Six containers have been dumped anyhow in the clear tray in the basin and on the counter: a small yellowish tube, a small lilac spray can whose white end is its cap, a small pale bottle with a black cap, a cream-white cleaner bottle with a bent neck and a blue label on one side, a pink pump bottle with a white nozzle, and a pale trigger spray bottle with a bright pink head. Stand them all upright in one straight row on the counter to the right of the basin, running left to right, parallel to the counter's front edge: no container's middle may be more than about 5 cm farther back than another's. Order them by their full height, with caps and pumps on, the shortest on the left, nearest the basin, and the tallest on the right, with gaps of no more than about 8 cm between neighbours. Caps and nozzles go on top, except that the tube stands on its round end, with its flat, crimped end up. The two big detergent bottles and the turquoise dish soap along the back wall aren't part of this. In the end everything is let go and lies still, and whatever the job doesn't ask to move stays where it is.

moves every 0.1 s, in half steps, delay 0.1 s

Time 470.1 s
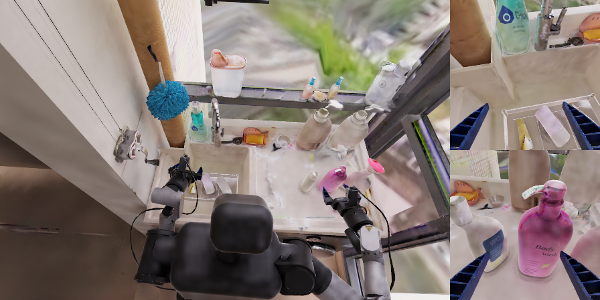C559 R632767359490539591599497513095e614718236 L460772390521557579597497477102e439770282

R371542494511480494486
R365536503507482495487
R363532507505486495493e478524492
R363528507501488494500e507494503
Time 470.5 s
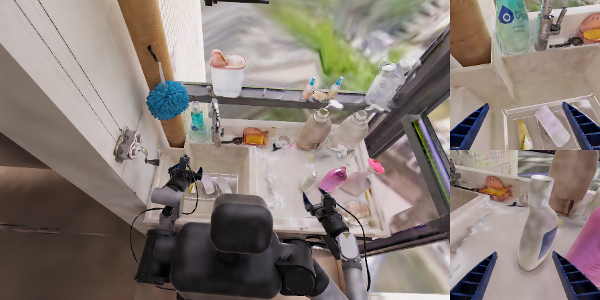C559 R607775357480535592596489525075e608726232 L460772390521557579597497477102e439770282

R366524509497492496500
R371522508495490495500
R372526501493488495500
R365530503488490492500
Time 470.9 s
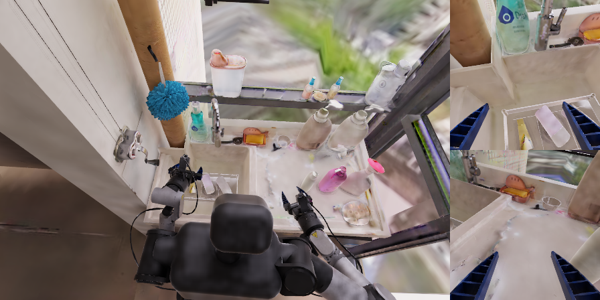C559 R582780360477536590594486529073e618718243 L460772390521557579597497477102e439770282

R355526508487492494500
R350518515487492496500
R349514520487494496500
R349518522483494495500
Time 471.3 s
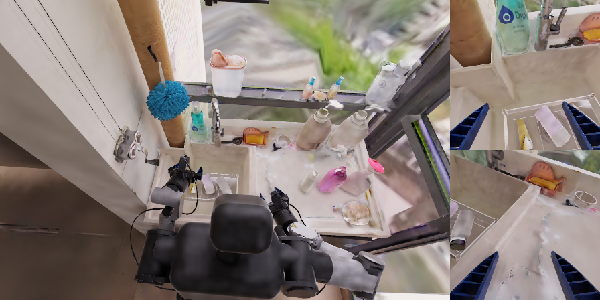C559 R555787361477547585592482534073e620726266 L460772390521557579597497477102e439770282

R351522521479494495500
R358532524475494496500
R366546525469492495500
R385562526466492494500
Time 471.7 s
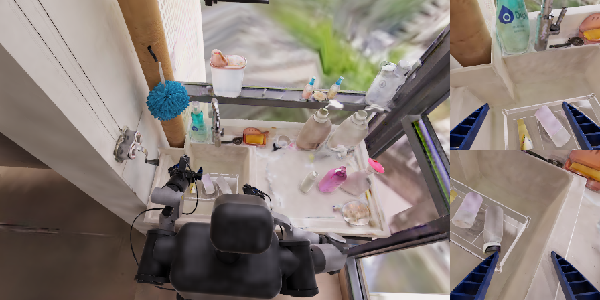C559 R531794364478561576590484540073e606746284 L460772390521557579597497477102e439770282

R401570529466492492500
R436566527475494494500
R458552529483496497500
R485530517491500497500
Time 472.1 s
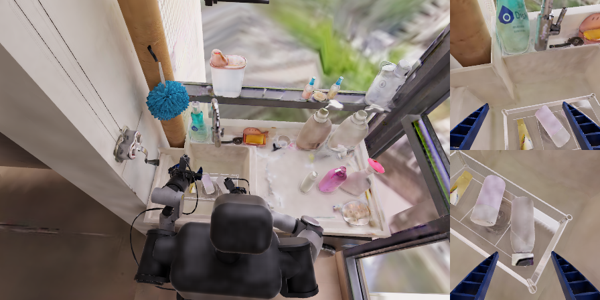C559 R510810368477579556587491549073e586753303 L460772390521557579597497477102e439770282

R496504511
hold
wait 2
R491524520494500499500
R482548538489502498500
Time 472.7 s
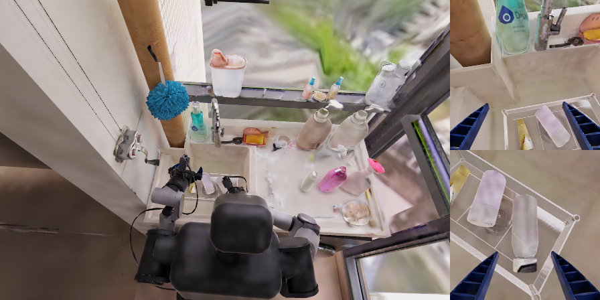C559 R508813370477581554586491549073e582753305 L460772390521557579597497477102e439770282

R483554543491502497500
R484554537
R491542528498500500494
R495530517500500500494
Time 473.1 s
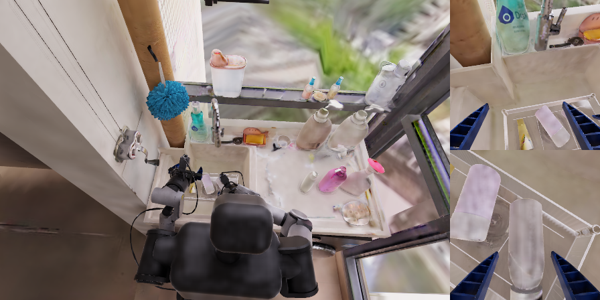C559 R505823378478584550587493549071e575753309 L460772390521557579597497477102e439770282

R497516509500500498463
R498508502500500498466
R498502500500500500480
R500502498500500500483
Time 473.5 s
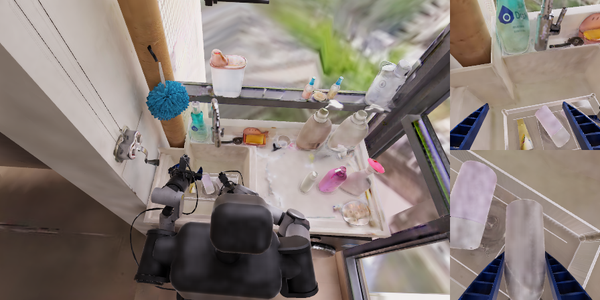C559 R504826380479584550587493549051e573753310 L460772390521557579597497477102e439770282

R500502498500500500483
R500502498500500500483
R500480498
R500460498
R507422505501492494490
R515396508504486487490
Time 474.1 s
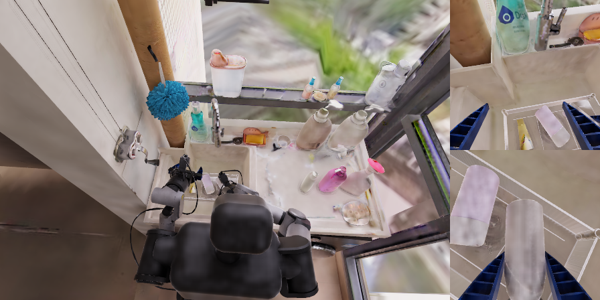C559 R505821379480585549586492550051e574752311 L460772390521557579597497477102e439770282

R537386516509468470490
R555390515509454456490
R572406520510450450490
R574424518512448449490
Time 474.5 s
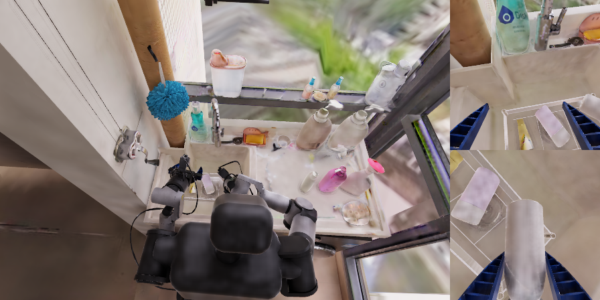C559 R514801380489587547566471569051e580741320 L460772390521557579597497477102e439770282

R588432513509450446490
R593430511507450446490
R605426510507450446490e558404519
R615428507505450444490e564398507
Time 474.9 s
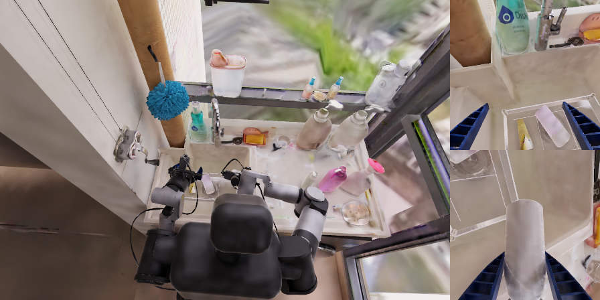C559 R532788381504587550520450585051e589727326 L460772390521557579597497477102e439770282

R623434505504452440490
R624446501502454441490
R625464493500454441490
R624476489498456441490
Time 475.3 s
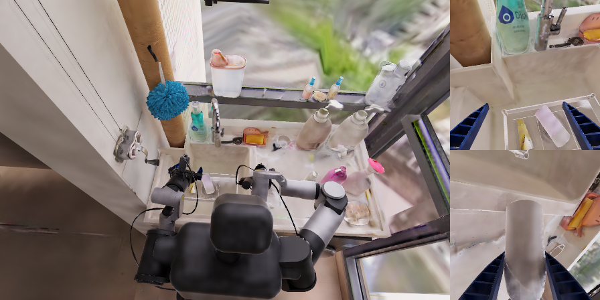C559 R557776382521581556467452581050e601710324 L460772390521557579597497477102e439770282

R617490484494458440490e546448462
R613498483494458438490e538456463
R603506483494460440490
R594516480493464446490
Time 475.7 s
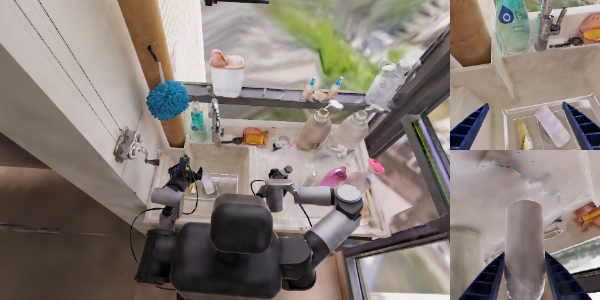C559 R580774380535570563426479564050e610701316 L460772390521557579597497477102e439770282

R564532483494476463490
R544544482494488477490e500502500
R517538493496494490490e492502512
R508526499
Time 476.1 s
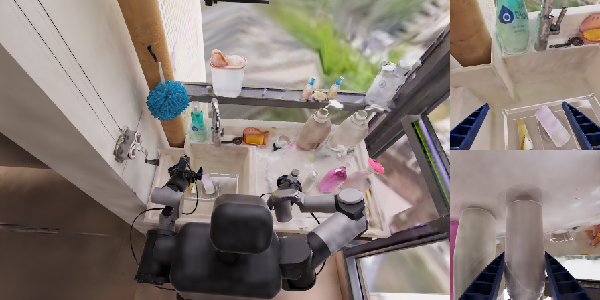C559 R592781377541563566415501552050e613701313 L460772390521557579597497477102e439770282

R501512504
R499510496
R499508494
R499508494
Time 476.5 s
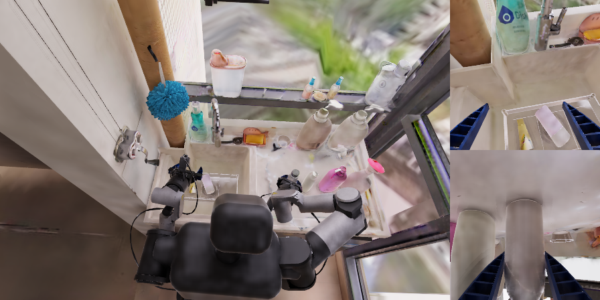C559 R593782378541561567414501552050e613701314 L460772390521557579597497477102e439770282

R499508494
R499508494
R499508494
R499508494
R499504494498500500518
R499500492498500500518
R499498494498500500513
R502494500
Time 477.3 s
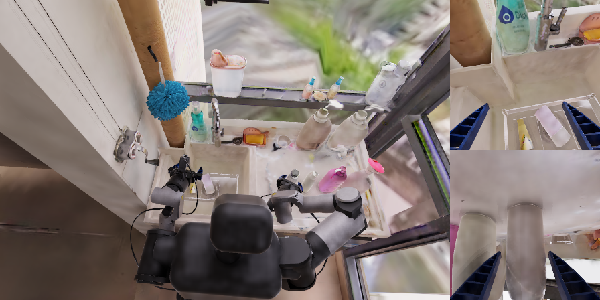C559 R592783376541563566414501552066e613701314 L460772390521557579597497477102e439770282

R489474484
R476456464
R452462470499502508500
R438474480496506515500
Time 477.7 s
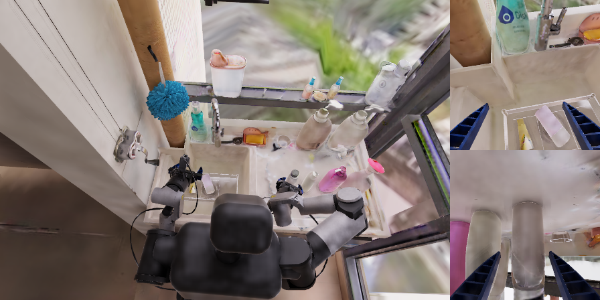C559 R589778371541564565415501553067e612700314 L460772390521557579597497477102e439770282

R409490503491514530500e461482545
R391506517483522545500e455476546
R388506533485530553500
R396512534485538557500
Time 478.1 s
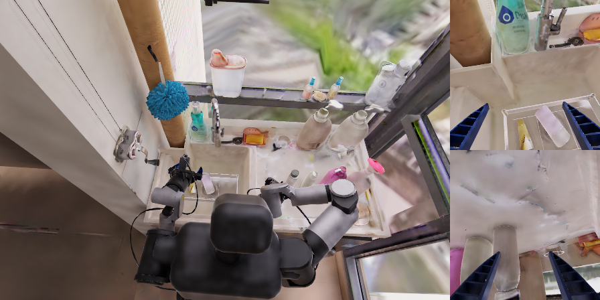C559 R571780369531580551425488565067e606698321 L460772390521557579597497477102e439770282

R406516530485542557500
R413518525485546555500
R418518520487550553500
R418518516489552553500
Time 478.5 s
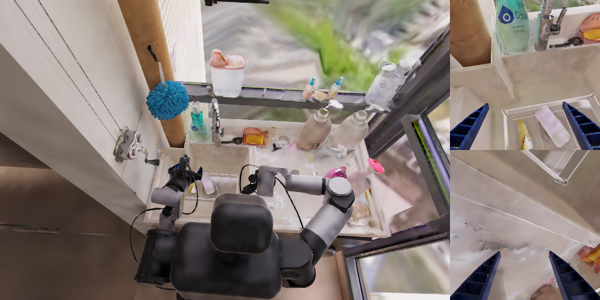C559 R551784373508594534459472587067e602700325 L460772390521557579597497477102e439770282

R420520510488554551500
R422520505488556547500
R423522501489558544500
R421522499491558544500
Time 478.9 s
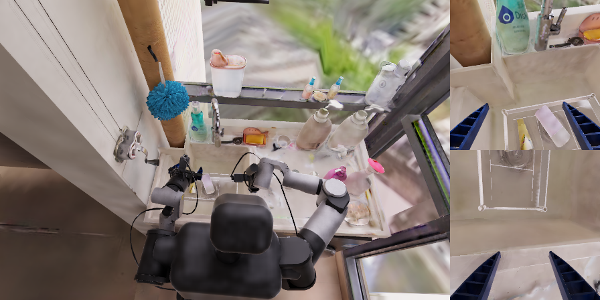C559 R534789375485595528508473596067e600708326 L460772390521557579597497477102e439770282

R422526497493558542500
R420526497493560540500e482572489
R418530496494562538500e470582489
R414534496496564537500
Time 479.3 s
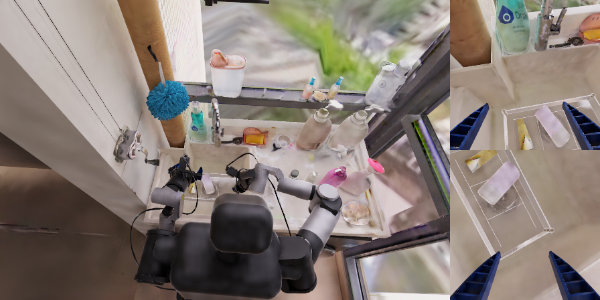C559 R520793375472590532551486585067e597718325 L460772390521557579597497477102e439770282

R407542489496560537500
R403548488495558539500
R403558490492552536500
R405564492491544532500
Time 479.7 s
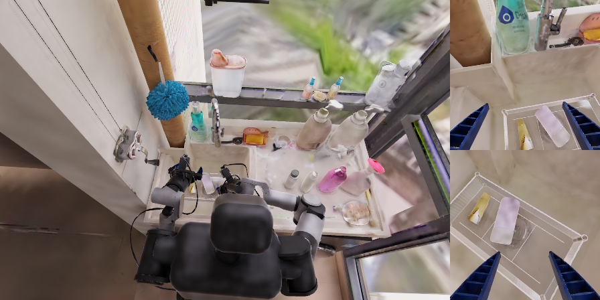C559 R499803375465581547587510548067e585738320 L460772390521557579597497477102e439770282

R427560502493526519500
R451556510495512509500
R482530515498506502500
R496510503
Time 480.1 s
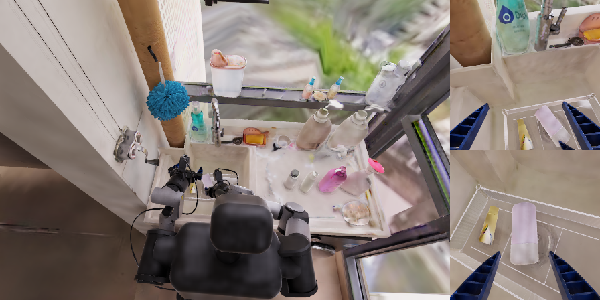C559 R485813376463578550592523532067e572749316 L460772390521557579597497477102e439770282

R503500504
R501498504
R501498504
R501498504
R503498504
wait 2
R492514512
R483530521502498502500
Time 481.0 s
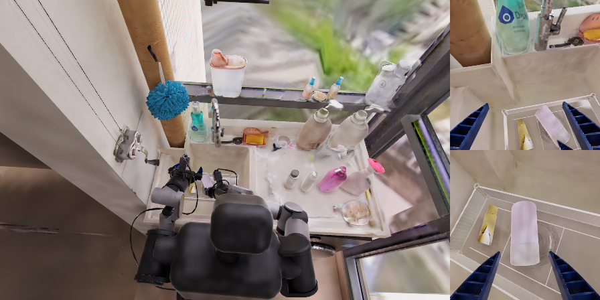C559 R485814377463578550592523531067e571749316 L460772390521557579597497477102e439770282

R476544526
R477554530
R480544526
R489532516
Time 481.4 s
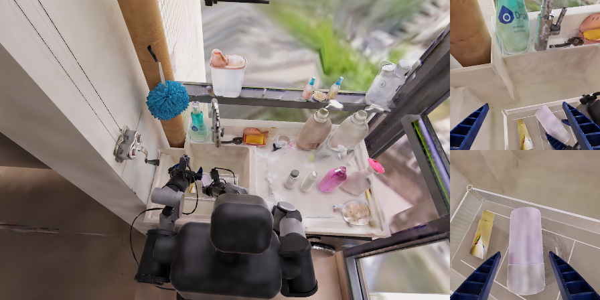C559 R480823383462577551592524532067e564750317 L460772390521557579597497477102e439770282

R493516507500500500464
R496508503500500500464e496490511
R498504500502500500478e500490512
R502502500502498498483
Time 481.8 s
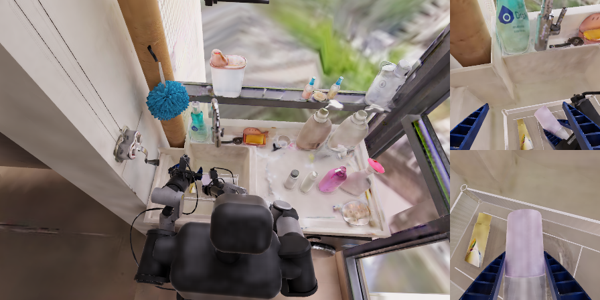C559 R478826385462577551592524532050e560749318 L460772390521557579597497477102e439770282

R504502497500498498483
R504502499500500498483
hold
hold
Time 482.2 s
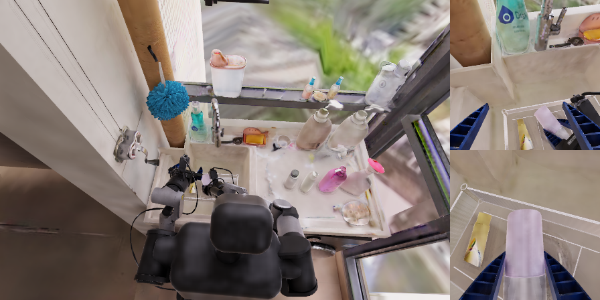C559 R479826385462577551592523533050e561748319 L460772390521557579597497477102e439770282

R501482496
R503460493
R513424496494496499490 Le460494501
R530400495489494494490 Le448490503
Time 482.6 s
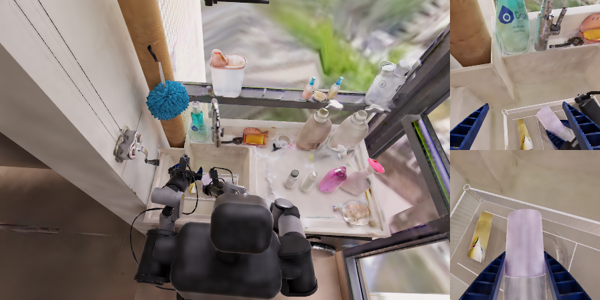C559 R480821383463579549592523532050e564746320 L460772390521557580597497477102e439770282

R564392505497472480490
R584398504501450471490
R601418511509442470490 Le448486505
R595432512515436471490 Le434482507
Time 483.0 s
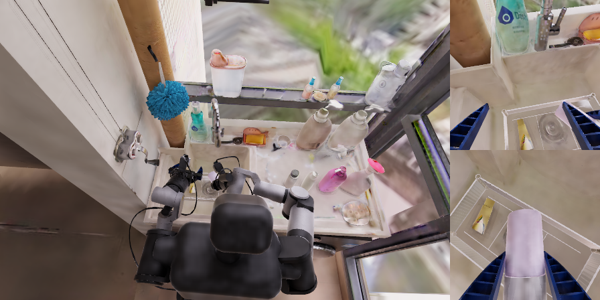C559 R494803381466587536583510554050e577732328 L460772390521557580597497477102e433769283

R590450507519436468490
R582456506523438468490
R578460503525440465490 Le460486505
R576462503526444461490 Le454484506
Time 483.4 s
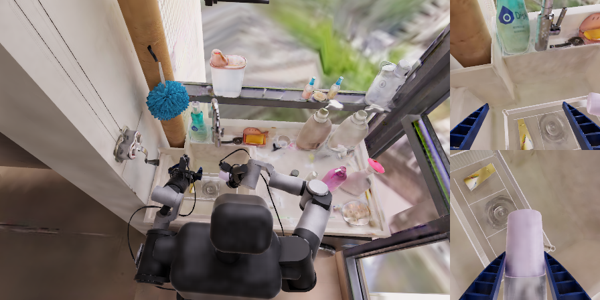C559 R513793382471590533548484586050e590718329 L460772390521557580597497477102e427767283

R569460502527446457490
R565460501529446455490
R563458499526448451490
R565460499524450449490
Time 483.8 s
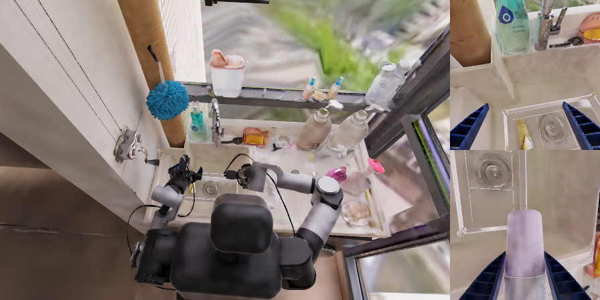C559 R528786382485590542501458591050e596707328 L460772390521557579597497477102e423766284

R563460501522452448490 L497530494491496497479e478490504
R567462499519456444490 L492562489481492497479e484492503
R568466496516456440490 L487600482469488497460
R574468495514458439490 L484618480465482496463
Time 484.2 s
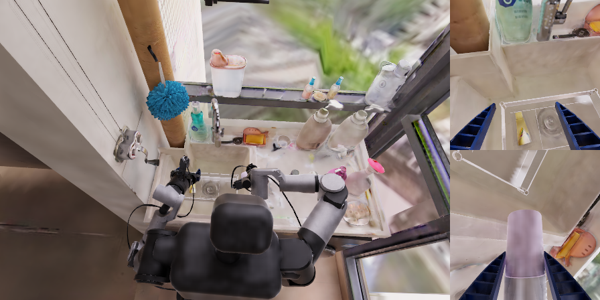C559 R542779382505585553453455576050e597699328 L459781388519564575598493481076e421765284

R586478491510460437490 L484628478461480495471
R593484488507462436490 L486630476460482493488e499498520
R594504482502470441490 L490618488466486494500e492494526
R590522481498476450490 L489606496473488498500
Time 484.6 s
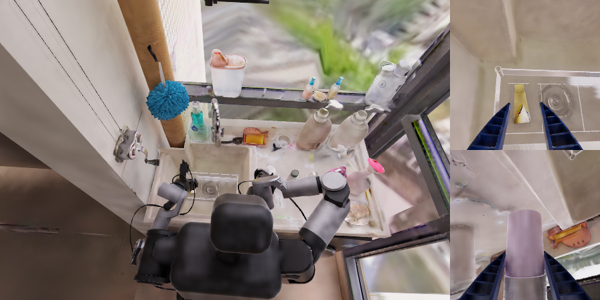C559 R561775381525574563418481554050e599694327 L456807384514581557599485497041e424766286

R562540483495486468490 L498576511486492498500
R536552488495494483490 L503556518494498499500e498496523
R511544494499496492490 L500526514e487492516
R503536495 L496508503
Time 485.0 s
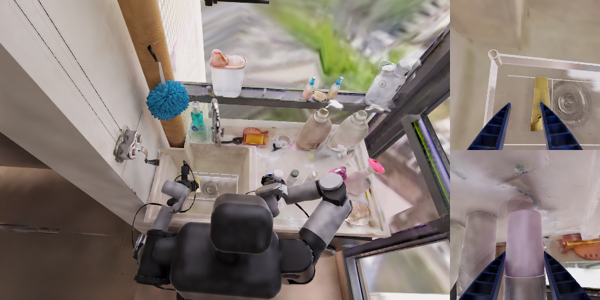C559 R572782378534569564411500546050e600697327 L456822385513586549599484503040e425766290

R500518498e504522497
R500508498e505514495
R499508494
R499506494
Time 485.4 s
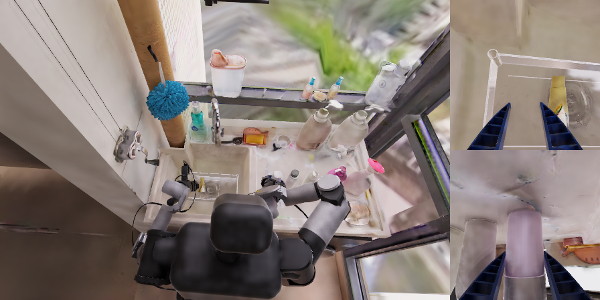C559 R572784379534568565411501546050e600701327 L456822386513587549599484502040e424765291

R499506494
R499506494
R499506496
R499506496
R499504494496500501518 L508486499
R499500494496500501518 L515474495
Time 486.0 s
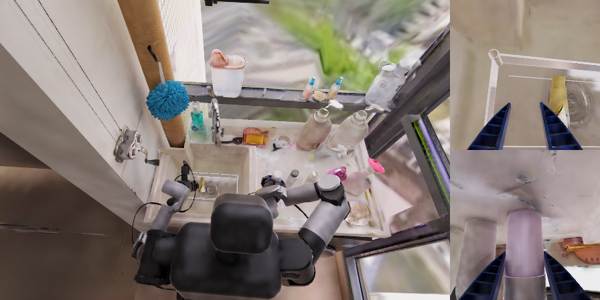C559 R572785379534568565411501546051e600701327 L456822385512587549599485503040e424765292

R498496498500500500513 L535482500500502502500
R498494502 L549496502499502504500e509496529
R485474482 L557504502496504503500e508494537
R475452462 L552506505497506505500
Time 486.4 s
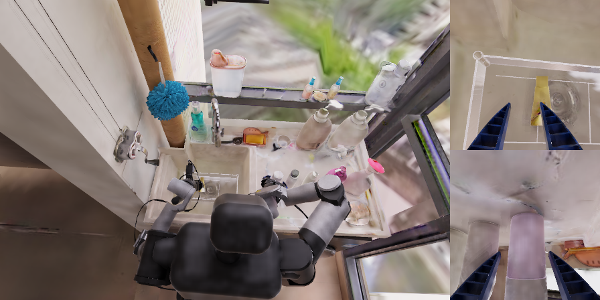C559 R572785378534569564411502546066e600700326 L462819385511587548599485503040e426765294

R472444452497500505500 L534514508
R477444447493504509500 L522520510e498490527
R500460453487516518500 L505514507e484486523
R518482460480524524500 L500504502
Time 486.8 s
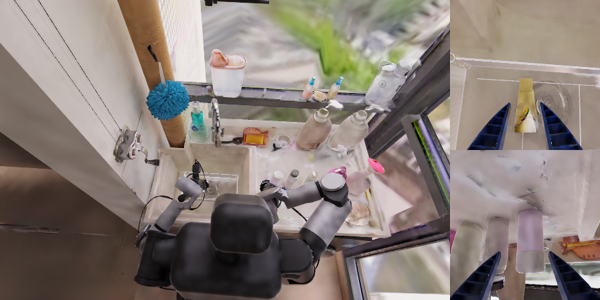C559 R569776367534572560413501548066e600696326 L469822387511588547599487501040e428764299

R536488461475532531500e555434440
R541490456470536536500e562432421
R541484469474534529500 Le480486516
R531488479482528523500 Le477484520
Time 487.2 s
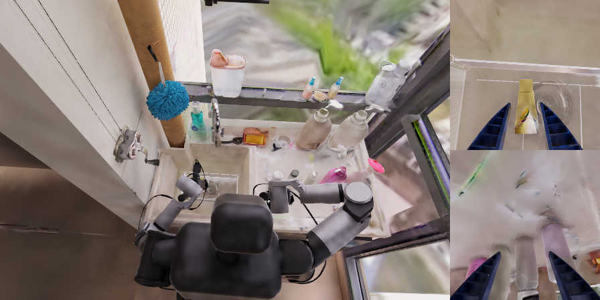C559 R575775354526591532427497569066e611684314 L470822387511588547599487501040e426763301

R515492493492514512500
R507494505
R500496502
hold
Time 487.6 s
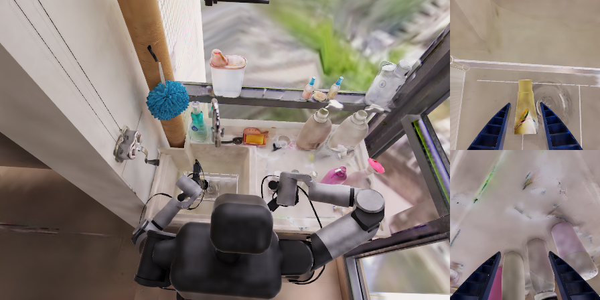C559 R578774352522595524434496575066e615682307 L470822387511588547599487501040e424762302

hold
hold
hold
hold
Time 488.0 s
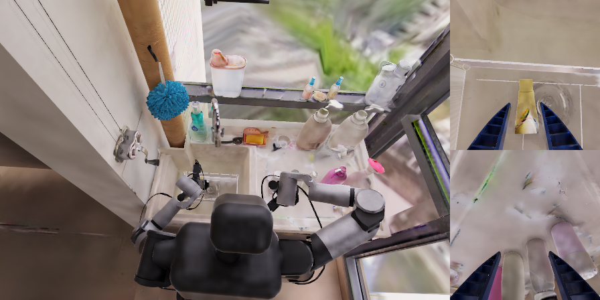C559 R578774352522595524434496575066e615682307 L469822387511588547599487501040e423761303

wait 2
L501504504
L501508506
L503510506
L505512505
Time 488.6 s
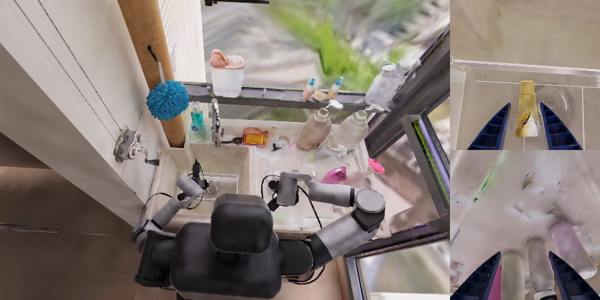C559 R578774352522595524434496575066e615682307 L469823388511588547599487501040e423761303

L505512507e498492514
L505510507e496492515
L501510506
L501512504
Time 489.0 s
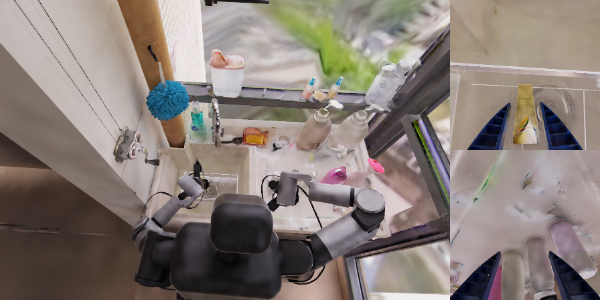C559 R578774352522595524434496575066e615682307 L470825389511588547599487501040e423760305

L503510504
L505508505
L505506505
L503506504
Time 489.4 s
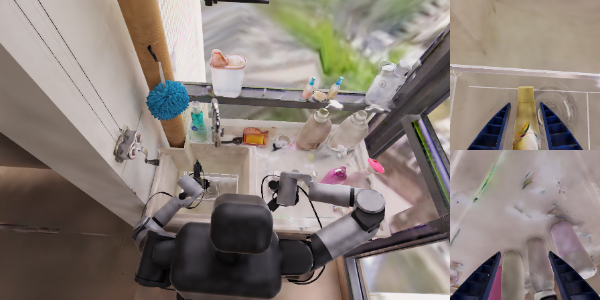C559 R578774352522595524434496575066e615682307 L470827390511588547599487501040e424760306

L503504504
L502504502
L504502501
hold
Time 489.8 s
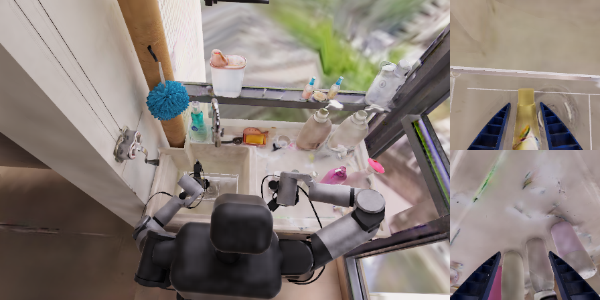C559 R578774352522595524434496575066e615682307 L470828391511588547599487501040e425760306

hold
hold
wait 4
L500500500500500500469
L500500500500500500469
